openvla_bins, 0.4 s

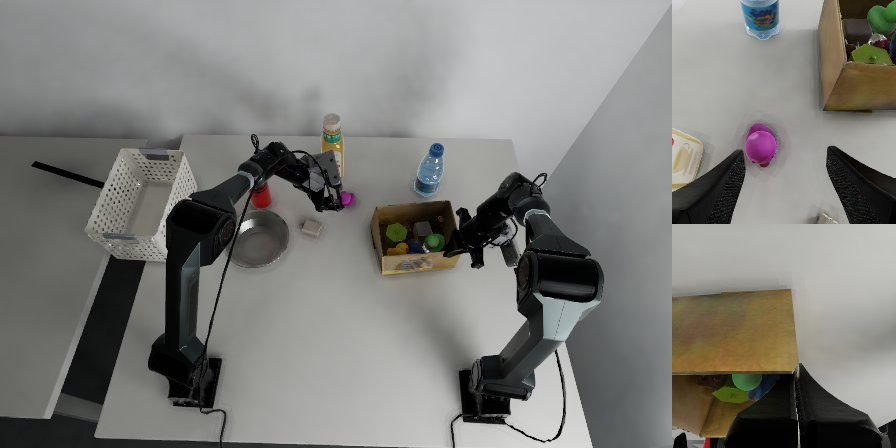R 262 64 951, -42 52 74, 8 84 -54, 3. L -3 -74 1049, 65 29 70, 19 83 -52, 71. Camera 939, -1 -52 -85

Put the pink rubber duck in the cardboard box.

128 128 128 128 128 128 0 121 125 135 129 129 123 194
